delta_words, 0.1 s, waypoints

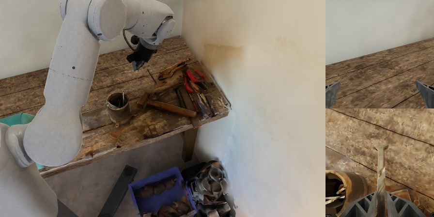R -113 661 721, -38 92 6, 67 23 71, 8. L -991 624 267, 14 26 96, 99 1 -14, 83. Camera 846, 0 79 61, 100 0 0

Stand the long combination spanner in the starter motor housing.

R left 48 up 28 near 26 tipnear 6 ccw 13 tipright 11 close 8
